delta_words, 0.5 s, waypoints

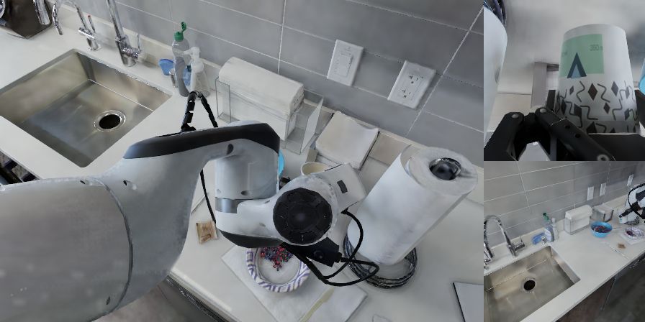R 164 591 384, 27 76 59, -91 0 42, 77. Camera 724, 0 78 62, 100 0 0

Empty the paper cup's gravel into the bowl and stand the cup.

R right 21 down 35 away 39 tipaway 14 cw 8 tipright 8 open 1
